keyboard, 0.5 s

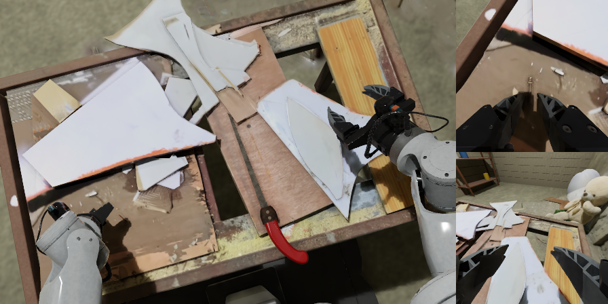R 238 932 293, -44 57 69, 84 1 54, 79. L -301 1084 65, -19 96 20, 70 -1 71, 23. Camera 1100, 0 98 21, 100 0 0

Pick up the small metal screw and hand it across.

L> r1 w2 x4
